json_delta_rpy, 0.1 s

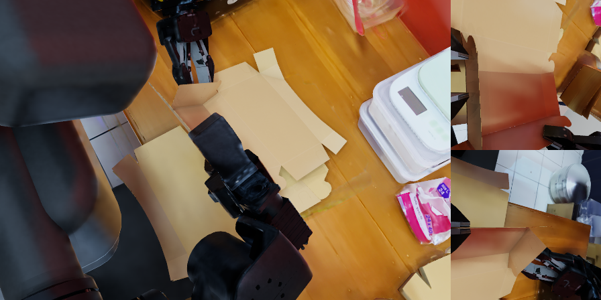R 212 -5 185, -6 67 -74, 98 19 9, 2. L 258 167 115, -18 -81 -55, -82 -19 55, 38. Camera 108 -241 966, 15 30 -94, 89 -45 0

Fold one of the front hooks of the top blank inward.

{"right": {"grip": 0.00}, "left": {"position": {"x": -6.7, "y": 8.9, "z": 2.0}, "rotation": {"roll": 0.2, "pitch": -0.4, "yaw": -0.2}, "grip": 0.30}}
